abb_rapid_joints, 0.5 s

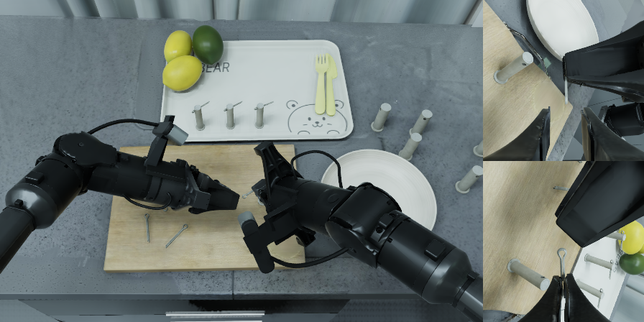R joints 46 84 -65 -5 29 -81, 302 -7 125, 54 46 -71, 56 44 71, 2. L joints -12 90 -61 -69 66 52, 285 43 126, 4 -87 -49, -56 -43 71, 19. Camera 5 11 705, 51 2 -86, 3 -100 -1
T_ROB_R: MoveAbsJ [46.0,84.5,-65.0,-4.9,29.4,-81.1], vmax, fine, tool0;
T_ROB_R: g_MoveTo 1.9;
T_ROB_L: MoveAbsJ [-12.2,90.4,-61.2,-68.9,66.0,52.4], vmax, fine, tool0;
T_ROB_L: g_MoveTo 19.2;

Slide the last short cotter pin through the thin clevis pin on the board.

T_ROB_R: g_MoveTo 0.0;
T_ROB_L: MoveAbsJ [-15.0,91.3,-60.6,-70.3,63.0,52.9], vmax, fine, tool0;
T_ROB_L: g_MoveTo 19.1;
